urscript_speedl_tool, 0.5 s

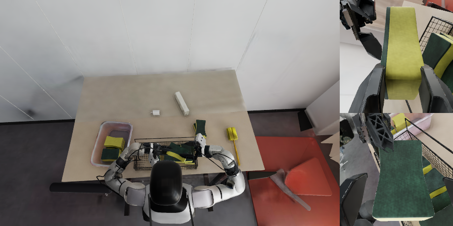R 57 901 310, -92 35 17, 32 41 85, 79. L -14 918 306, 96 29 0, -28 90 -33, 28. Camera 1110, -2 86 50, 100 2 0

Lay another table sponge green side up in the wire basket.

speedl(in_tool([-0.011, 0.001, 0.037, -0.02, -0.06, 0.01]), a=5) # right
rq_move(0) # right
speedl(in_tool([0.000, 0.000, 0.000, 0.00, 0.00, 0.00]), a=5) # left
rq_move(222) # left
